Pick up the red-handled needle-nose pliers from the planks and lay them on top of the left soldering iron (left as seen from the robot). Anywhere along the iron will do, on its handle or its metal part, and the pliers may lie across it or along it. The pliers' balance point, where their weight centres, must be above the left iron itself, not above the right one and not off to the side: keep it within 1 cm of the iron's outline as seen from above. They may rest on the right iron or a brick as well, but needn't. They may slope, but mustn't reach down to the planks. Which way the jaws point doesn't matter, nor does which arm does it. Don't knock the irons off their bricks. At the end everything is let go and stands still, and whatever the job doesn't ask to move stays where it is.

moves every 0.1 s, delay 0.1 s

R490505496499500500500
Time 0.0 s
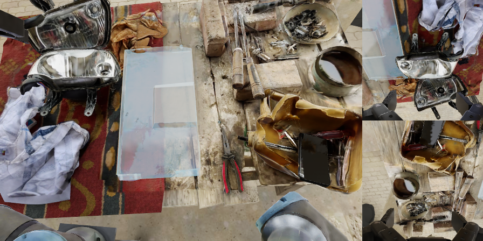C564 R595586324502588548400499506088 L410587335500589546400498503087

R481510492498499500500
R461522483495498500500
R449529478492497500500
R438536474489497500495
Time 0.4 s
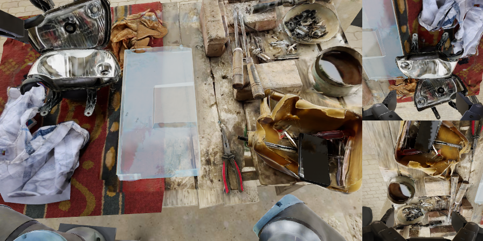C564 R586591320502589545400499505088 L410587335500589546400498503087

R438537474488496499495
R439539474487496499492
R441540474487495499500
R443544475486496500494
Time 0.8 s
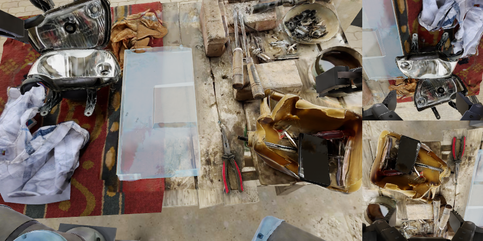C564 R564604310501595531400501500081 L410587335500589546400498503087

R445547475486495500500
R447551477486496500494
R450552478487495500500
R454558480488496500495
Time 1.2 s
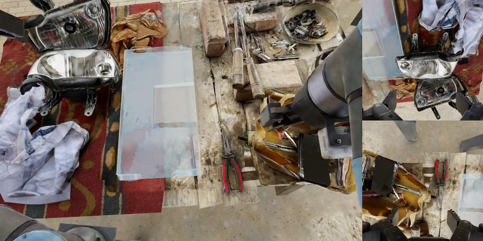C564 R542624300500599512400500494073 L410587335500589546400498503087

R459560482489496499500
R466566485492498499500
R471568488494498499500
R480572491
